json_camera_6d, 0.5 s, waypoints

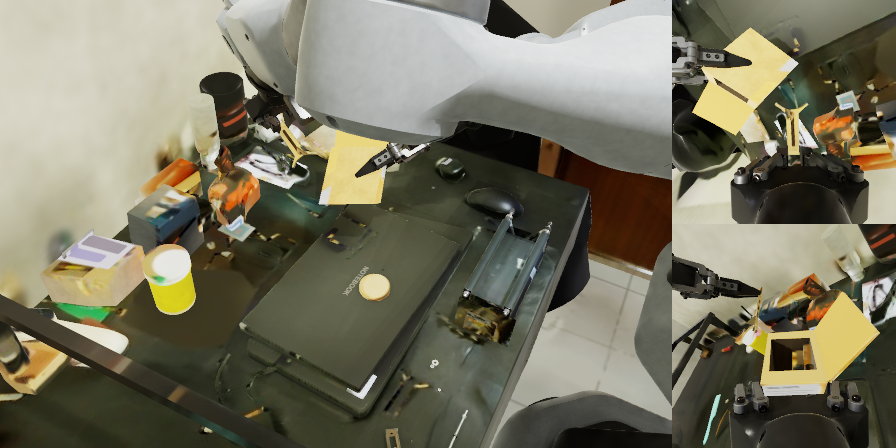R 41 -76 995, -84 53 13, 13 -4 99, 64. L -78 -141 952, -4 24 97, -83 53 -16, 15. Camera 771, 0 -72 -70
{"right": {"position": [0.041, -0.076, 0.995], "rotation": [-0.525, -0.850, 0.035, 0.133, -0.041, 0.990], "gripper": 0.064}, "left": {"position": [-0.078, -0.141, 0.952], "rotation": [0.549, 0.817, -0.177, -0.835, 0.526, -0.163], "gripper": 0.015}}

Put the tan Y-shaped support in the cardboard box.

{"right": {"position": [0.041, -0.077, 0.995], "rotation": [-0.525, -0.850, 0.034, 0.133, -0.042, 0.990], "gripper": 0.024}, "left": {"position": [0.007, -0.195, 0.949], "rotation": [0.112, 0.994, -0.003, -0.991, 0.112, 0.072], "gripper": 0.000}}
